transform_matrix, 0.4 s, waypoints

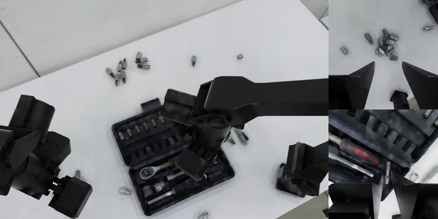R 147 -159 39, -1 -1 -100, 48 -88 1, 15. L 190 182 101, -1 1 -100, -76 -65 0, 50. Camera -5 26 703, 39 -18 -90, -43 -90 0
right matrix: 0.875 0.484 -0.009 0.147 0.483 -0.875 -0.014 -0.159 -0.015 0.008 -1.000 0.039; gripper: 0.015
left matrix: 0.650 -0.760 -0.014 0.190 -0.760 -0.650 0.014 0.182 -0.020 0.001 -1.000 0.101; gripper: 0.050

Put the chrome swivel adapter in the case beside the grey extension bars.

right matrix: 0.787 0.616 -0.012 0.117 0.616 -0.787 -0.023 -0.142 -0.023 0.010 -1.000 0.086; gripper: 0.025
left matrix: 0.649 -0.761 -0.014 0.190 -0.761 -0.649 0.015 0.182 -0.020 0.001 -1.000 0.101; gripper: 0.049
